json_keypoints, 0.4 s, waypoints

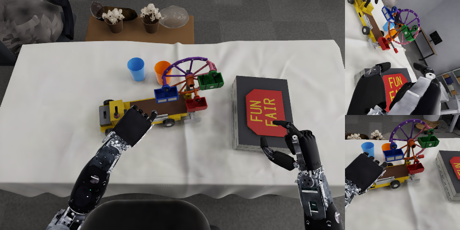R 322 -283 201, 77 60 -22, 51 -38 77, 46, tips 28 6 146, 17 74 142, 2 26 75, -14 30 76, -32 34 79. L 392 48 136, 68 -29 -67, 39 -63 67, 48, tips -16 12 142, -6 83 138, 6 33 70, 22 35 69, 39 39 69. Camera 112 -23 772, 42 0 -91, -1 -100 0
{"right": {"points": [229.4, -354.1, 227.7, 305.1, -270.1, 175.6, 339.1, -295.2, 226.7], "thumb": [28.3, 6.4, 145.7], "index": [17.0, 74.3, 142.4], "middle": [1.8, 26.4, 74.7], "ring": [-14.4, 29.6, 76.1], "little": [-31.7, 33.7, 78.9]}, "left": {"points": [310.3, 83.1, 216.8, 405.2, 26.2, 159.1, 378.8, 69.2, 113.5], "thumb": [-15.8, 12.4, 142.3], "index": [-5.7, 83.3, 137.7], "middle": [5.7, 33.1, 69.6], "ring": [22.1, 34.6, 68.6], "little": [38.7, 38.7, 69.4]}}

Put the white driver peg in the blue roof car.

{"right": {"points": [229.5, -354.1, 227.6, 304.3, -269.4, 174.2, 340.1, -295.9, 228.2], "thumb": [28.2, 7.0, 145.6], "index": [16.9, 73.7, 142.4]}, "left": {"points": [320.3, 118.7, 218.3, 408.8, 56.9, 156.7, 378.0, 91.7, 111.6]}}
